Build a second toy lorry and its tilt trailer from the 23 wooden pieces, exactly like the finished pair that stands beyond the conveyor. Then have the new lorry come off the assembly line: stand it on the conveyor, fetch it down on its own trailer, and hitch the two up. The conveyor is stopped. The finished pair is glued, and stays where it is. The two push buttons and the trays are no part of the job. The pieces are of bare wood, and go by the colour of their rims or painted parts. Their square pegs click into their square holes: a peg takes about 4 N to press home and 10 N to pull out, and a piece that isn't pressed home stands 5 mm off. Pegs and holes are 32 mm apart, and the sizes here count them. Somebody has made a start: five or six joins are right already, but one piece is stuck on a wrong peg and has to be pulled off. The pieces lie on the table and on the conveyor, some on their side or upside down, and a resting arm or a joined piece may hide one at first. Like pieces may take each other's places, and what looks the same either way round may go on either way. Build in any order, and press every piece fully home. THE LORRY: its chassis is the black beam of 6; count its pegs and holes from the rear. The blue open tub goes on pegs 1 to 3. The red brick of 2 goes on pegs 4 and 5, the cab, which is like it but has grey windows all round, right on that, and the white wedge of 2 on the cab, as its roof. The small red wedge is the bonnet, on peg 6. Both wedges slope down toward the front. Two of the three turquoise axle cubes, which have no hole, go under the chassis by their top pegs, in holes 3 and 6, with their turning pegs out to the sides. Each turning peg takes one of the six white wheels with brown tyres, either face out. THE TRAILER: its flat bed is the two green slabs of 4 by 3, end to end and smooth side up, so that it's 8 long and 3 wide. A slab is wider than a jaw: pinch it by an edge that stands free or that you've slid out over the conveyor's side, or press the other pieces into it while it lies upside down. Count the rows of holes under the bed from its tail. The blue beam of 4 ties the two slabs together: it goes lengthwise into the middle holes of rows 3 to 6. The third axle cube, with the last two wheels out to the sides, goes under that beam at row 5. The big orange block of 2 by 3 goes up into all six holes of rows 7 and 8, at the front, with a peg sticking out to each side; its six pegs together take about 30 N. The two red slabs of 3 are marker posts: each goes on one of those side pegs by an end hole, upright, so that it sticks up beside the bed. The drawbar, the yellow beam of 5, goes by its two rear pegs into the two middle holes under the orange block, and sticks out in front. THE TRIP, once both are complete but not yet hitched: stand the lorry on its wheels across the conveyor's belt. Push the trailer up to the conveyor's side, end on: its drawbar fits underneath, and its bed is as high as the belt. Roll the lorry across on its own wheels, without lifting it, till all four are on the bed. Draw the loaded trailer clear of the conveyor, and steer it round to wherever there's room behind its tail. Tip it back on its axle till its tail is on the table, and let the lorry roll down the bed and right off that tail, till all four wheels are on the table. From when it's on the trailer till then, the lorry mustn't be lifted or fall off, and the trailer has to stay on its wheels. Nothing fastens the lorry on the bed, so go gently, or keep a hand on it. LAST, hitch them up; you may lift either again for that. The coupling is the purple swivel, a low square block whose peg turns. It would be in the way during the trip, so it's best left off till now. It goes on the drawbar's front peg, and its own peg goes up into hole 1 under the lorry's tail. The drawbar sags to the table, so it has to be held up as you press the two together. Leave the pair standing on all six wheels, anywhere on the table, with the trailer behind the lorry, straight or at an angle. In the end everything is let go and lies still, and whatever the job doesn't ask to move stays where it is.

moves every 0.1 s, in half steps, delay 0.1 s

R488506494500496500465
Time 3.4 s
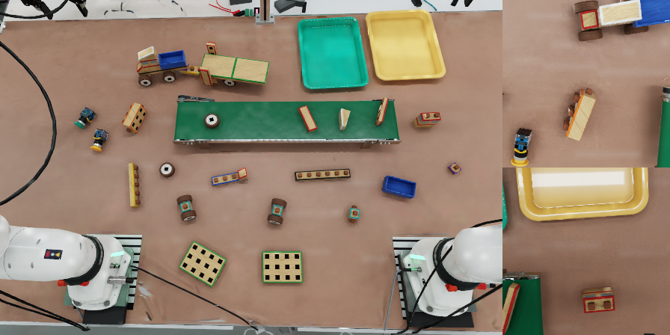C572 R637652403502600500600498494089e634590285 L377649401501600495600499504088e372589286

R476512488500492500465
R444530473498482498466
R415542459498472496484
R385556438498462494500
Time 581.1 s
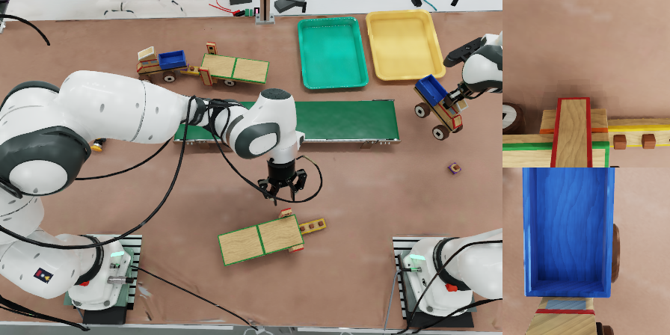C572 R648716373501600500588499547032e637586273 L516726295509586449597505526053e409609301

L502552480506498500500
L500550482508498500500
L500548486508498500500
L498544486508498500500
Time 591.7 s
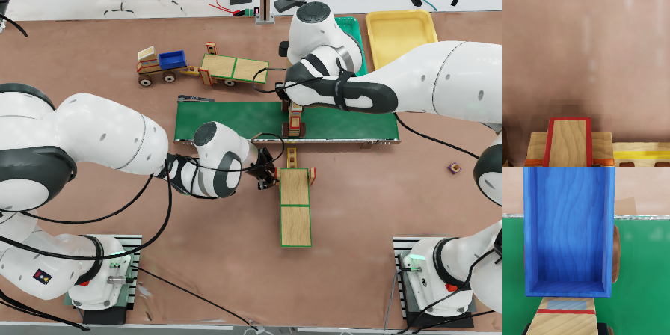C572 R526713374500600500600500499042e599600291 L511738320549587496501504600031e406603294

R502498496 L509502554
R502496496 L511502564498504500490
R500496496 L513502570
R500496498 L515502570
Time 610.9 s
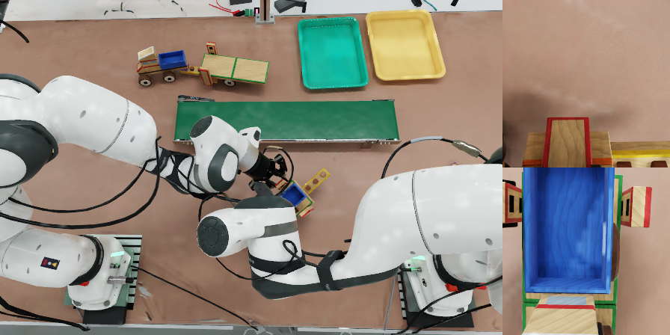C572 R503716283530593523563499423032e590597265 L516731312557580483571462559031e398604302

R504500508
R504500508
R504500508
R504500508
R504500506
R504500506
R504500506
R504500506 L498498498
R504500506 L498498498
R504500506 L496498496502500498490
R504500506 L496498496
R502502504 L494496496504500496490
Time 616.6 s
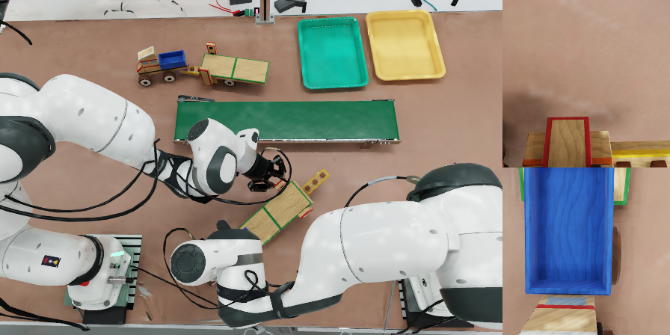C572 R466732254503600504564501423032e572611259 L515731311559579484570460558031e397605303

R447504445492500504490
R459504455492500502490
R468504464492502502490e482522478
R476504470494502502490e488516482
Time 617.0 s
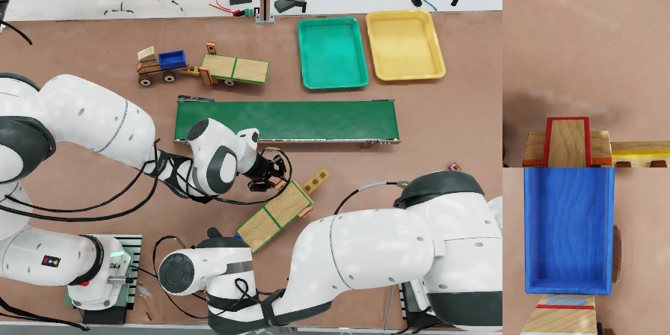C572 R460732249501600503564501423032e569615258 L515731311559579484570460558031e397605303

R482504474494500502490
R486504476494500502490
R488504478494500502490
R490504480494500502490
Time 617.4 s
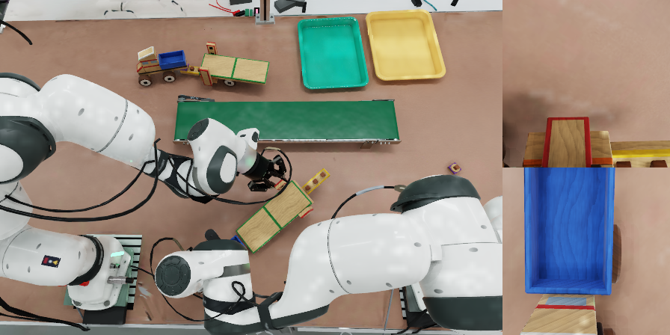C572 R459732248501600503564501423032e568616257 L515731312559579484570460559031e397605303

R490504480494500502490
R490504480494500502490
R490504480494500502490
R490504480494500502490
R490504480494500502490
R490504480494500502490
R490504480494500502490
R490504480494500502490
R490504480494500502522 L502500502
R490504480494500502522 L504500504
R490504480494500502522 L510500508498500502490
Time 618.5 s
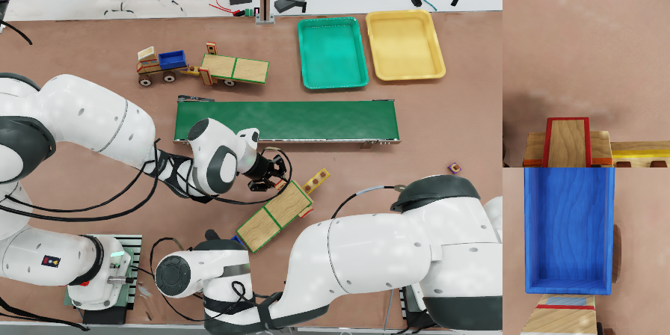C572 R459732248502600503564501423036e568616257 L515731312559579484570460559031e397605303

R488500480494500502514 L516502512
R482482484496498506500 L524504514496502506490
R480468490496498506500 L528504516492502510490
R486458496498498506500 L528508514488504514490
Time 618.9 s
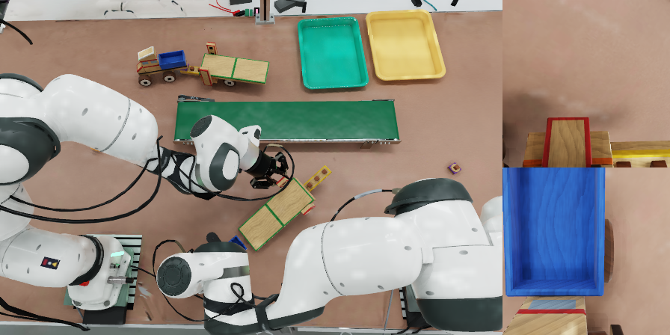C572 R459735246502600501563499422054e566618256 L517731314558580484570461560031e399605303

R494456500 L524510510486504518490
R504440504 L520512506484504522490
R512424506 L518514506482502524490
R516410506 L518516506482502526490
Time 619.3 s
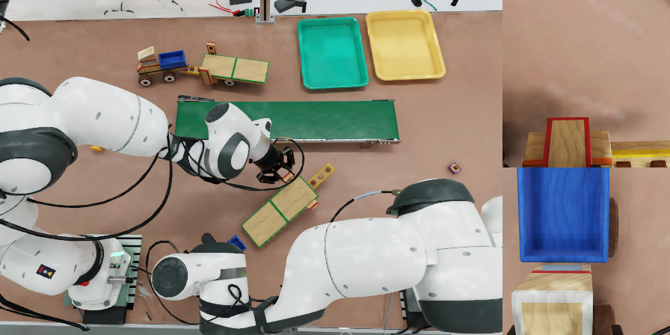C572 R456730245499600500563500422054e567617255 L521732317551583478573471562031e405606300

R518402506e534458490 L518518506480502526490
R520418506e530464490 L520520506480502526490
R520436506 L526524506478502524490
R520462506 L528526504478502522490
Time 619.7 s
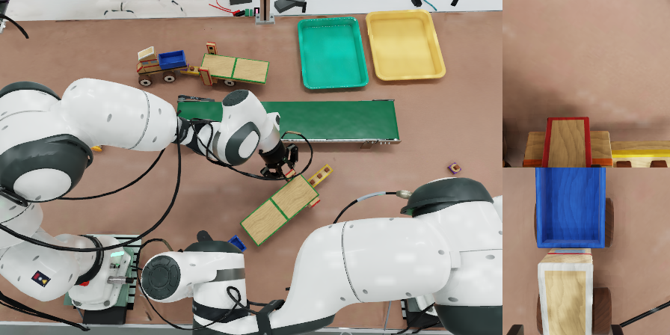C572 R455718245499600500563501422054e570613255 L522734320540587471576486564031e410608298

R518482508 L530530502478502520490
R518492510 L526528500482502516490
R516494510 L522524498486502512490
R516494508 L516518494490502508490
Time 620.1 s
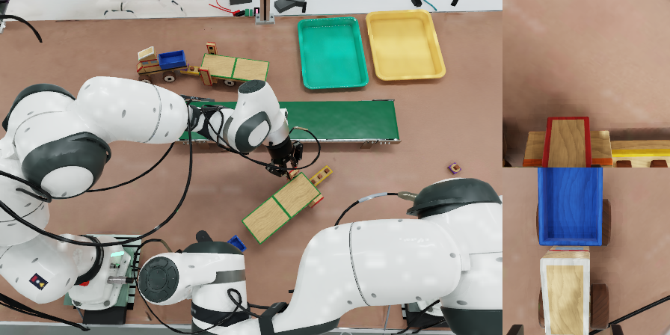C572 R456715245499600500563501422054e571612254 L524736321533588464576498565031e414613300

R516494508 L512512490492502506490
R514494506 L508510488494502504490
R512492504 L506510488496504504490
R510492504 L504510488496504504490
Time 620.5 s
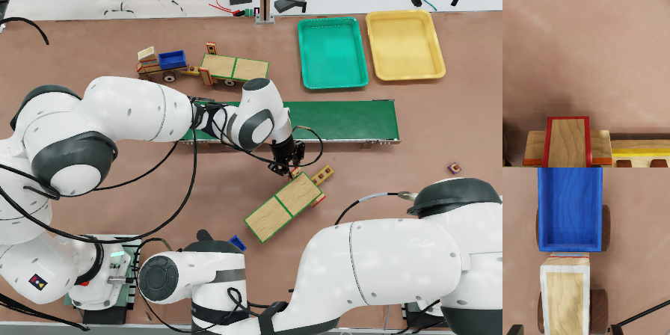C572 R456716245500600500563500423054e572611254 L526737322532587463576500565031e415615301

R508494502 L504510490496502504490
R508498502 L504508494
R506502502 L502506498
R504504500 L500504500
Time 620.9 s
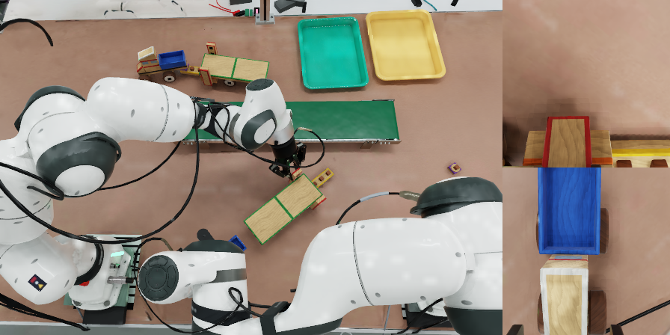C572 R457714246500600500563500423054e572611254 L526738320530587461577502564031e416616301

hold
hold
R496500500
R494500500
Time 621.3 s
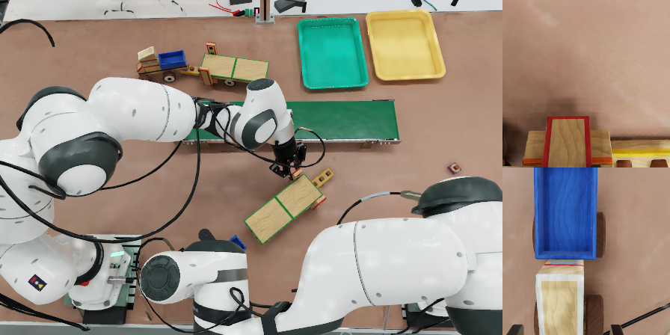C572 R458715246501600500564500423054e573610254 L526738320530587461577503564031e416616302

R494500500
R496500500
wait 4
L502500500500502500490
L506500502500504500490
L514500500500512500490
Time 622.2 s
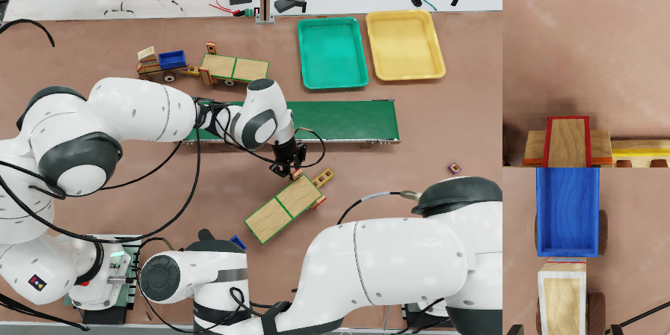C572 R458715246500600500563500423054e573610254 L526738320530587461577503564031e417616302

L522500498500520500490
L532500496498530500490
L542502495498538498490
L548502491498546496490
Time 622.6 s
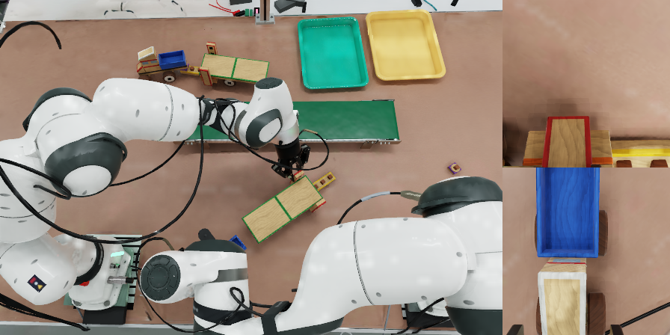C572 R458715246500600500563500423054e573610254 L528738319524588459582504556031e418619302

L550502489498550496490
L548502485496550496490
L546502483496550496490
L532502480496546494490
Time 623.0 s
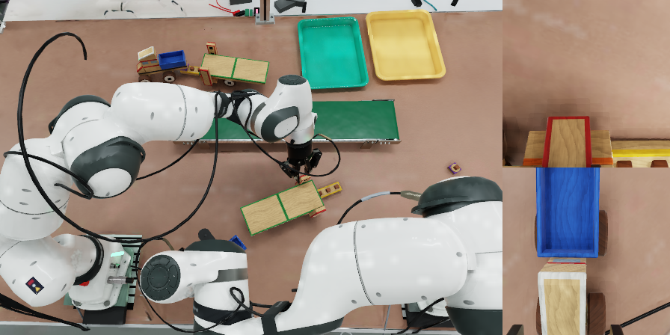C572 R458715246500600500563500423054e573610254 L533738317514588455593505537031e424627303

L520502480496540494490
L494502484496530494490
L472502486496522496490
L452502487496516496490
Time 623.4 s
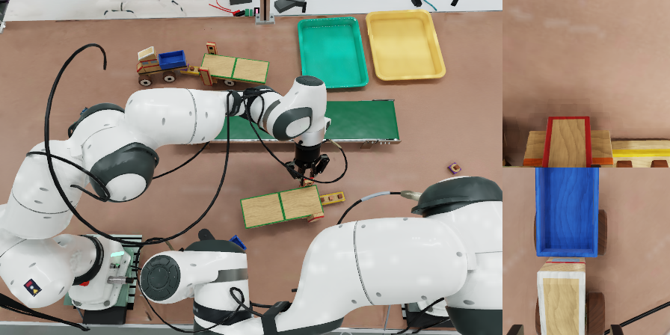C572 R458715245500600500563500423054e573610254 L535738314507588453598504521031e428632303

L434502489496512496490
L416498487496510498490
L406496483498508496490
L402496481498506496490
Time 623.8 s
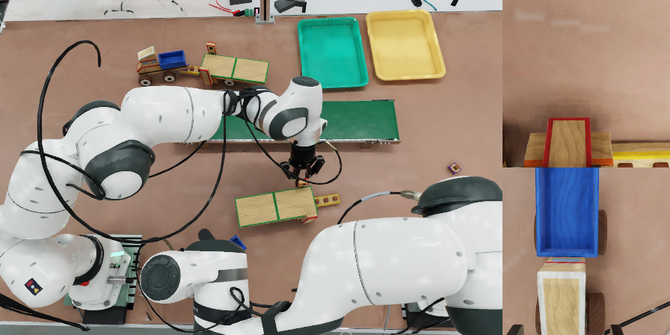C572 R458715245500600500563500423054e573610254 L530738314505588452598505518031e426630303

L398496479498506496490
L398496479496504496490
L398496477496504494490
L400496477496504494490
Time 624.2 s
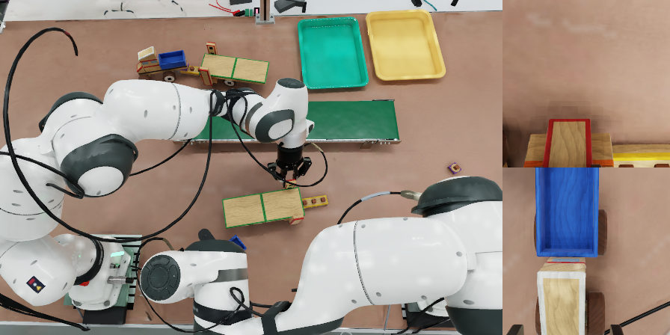C572 R458715245500600500563500423054e573610254 L520738313504588453598505517031e420622303

L402496475496504494490
L410496477496504494490
L418496477496502494490
L432494479496502494490
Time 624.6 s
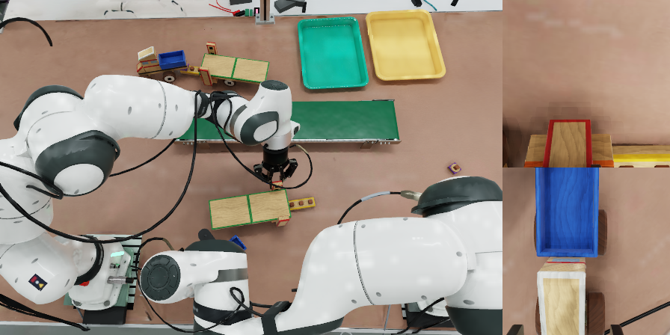C572 R458715245500600500563500423054e573610254 L509739312503588452599506516031e415615301

L446494481498502494490
L460494481498502492490
L470494484496502492490
L476494484496502492490
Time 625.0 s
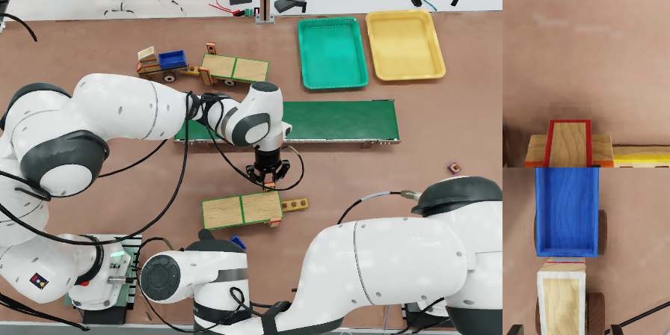C572 R458715245500600500563500423054e573610254 L504739311503588453598506516031e413612300

L480494486496502492490
L482494486496502492490
L482494486496502492490
L484494488496502494490
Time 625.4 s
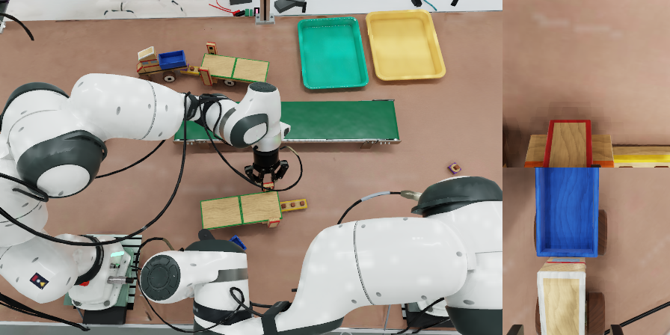C572 R458715245500600500563500423054e573610254 L503739311504588452599505516031e412611300

L488494488
L496494490
L502496492
L506496494
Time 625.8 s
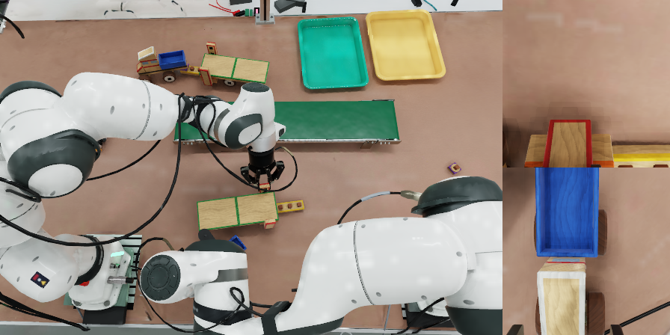C572 R458715245500600500563500423054e573610254 L501738310505587451599503515031e410609299

L506498496
L506498498
L504498500
L504500502
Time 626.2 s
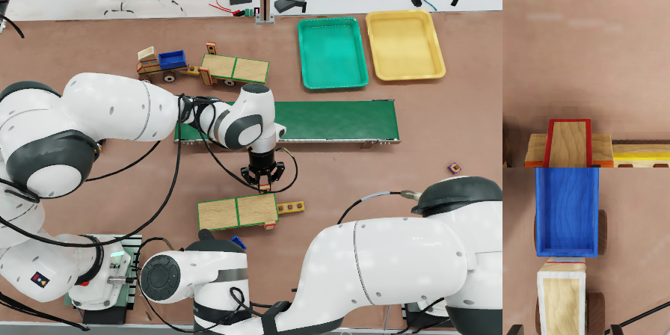C572 R458715245500600500563500423054e573610254 L501738309505587451599503515031e410609299

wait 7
R510494506498498500500 L504500502500500500522
R520488510498496500500 L504500502500500500522
R556476525496488500500 L504500502500500500522
R589464539492482500500 L502500502500500500514
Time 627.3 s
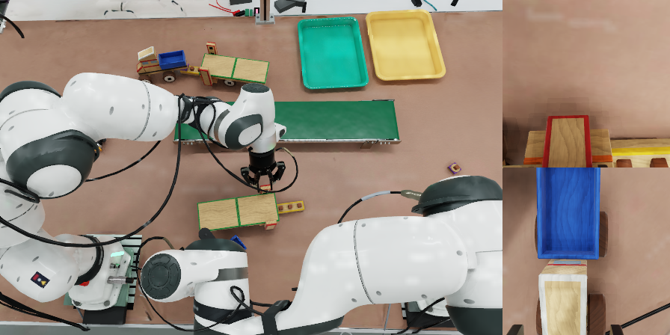C572 R458715246500600500564500423054e574609255 L501738309506587451599502516045e410609299

R633458554488476502500
R665456562486472502500 L496504498
R687462565482470502500 L496496502
R699468565482470504500 L496490508
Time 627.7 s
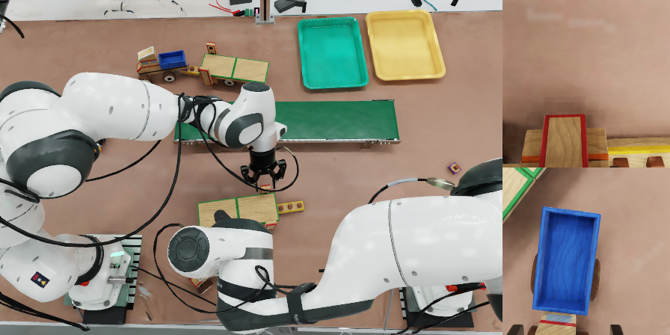C572 R473711255501600497573498432054e585600259 L502737309506587451599502516053e410609299

R699476563482470504500 L496470518
R695480561482470506500 L494454530
R689484559482470506500 L491440538
R683486560482470506500 L487432542
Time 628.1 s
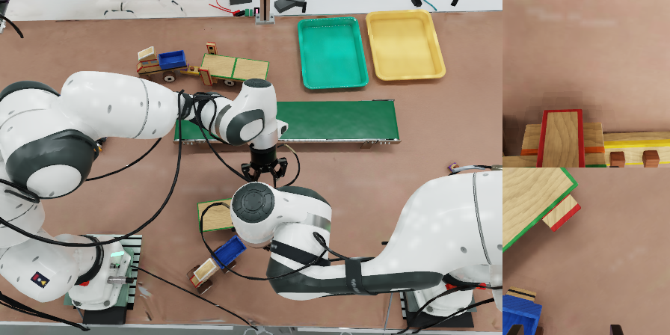C572 R500708267502600490584493446054e606589261 L502734311505587450599502515053e410609299

R677488560482470508500 L486442536
R675488560480470508500 L484454530
R675488556478470508500 L486472518
R673486554478470508500 L486486512
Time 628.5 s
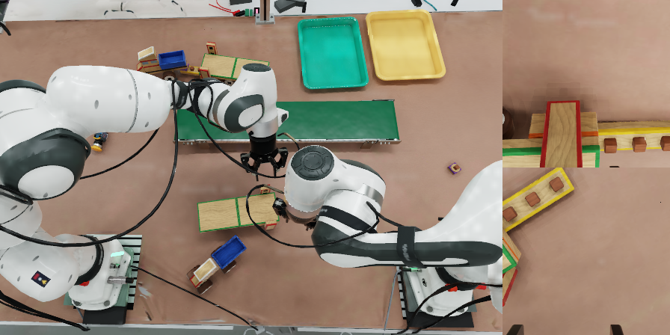C572 R527709279504599485592490462054e625585259 L502726315506587450599502515053e408607298

R671486552478470508500 L488494508
R669488552480470508500 L488496506
R669490556482470508500 L488496506
R667492558482470508500 L488496506
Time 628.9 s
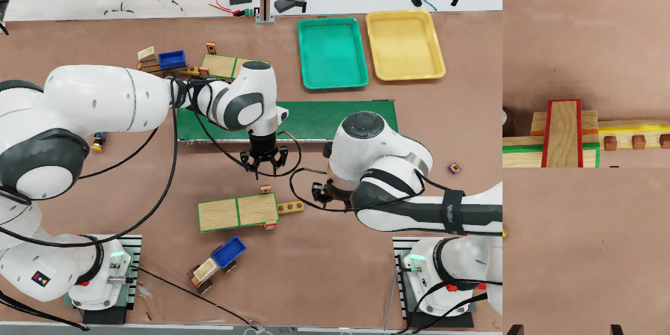C572 R553710290507597477597488478054e640585258 L502725316506587451599502515053e407606298

R665494558482470508500 L488496506
R663496560482468510500 L490496506
R661500560482468510500 L490496502
R659504560484468510500e544512475 L492498500
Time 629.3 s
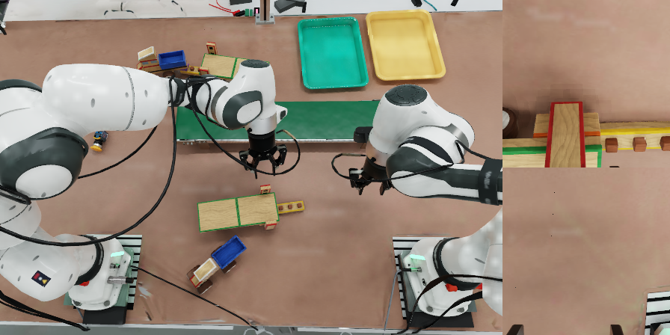C572 R579711301510595471599488496054e651587255 L501725317506587450599502516053e407606298

R659508560484470508500e528508480 L494500496
R657510560484470508500 L496502496
R657514560482470508500 L496504496
R657520564482470508500
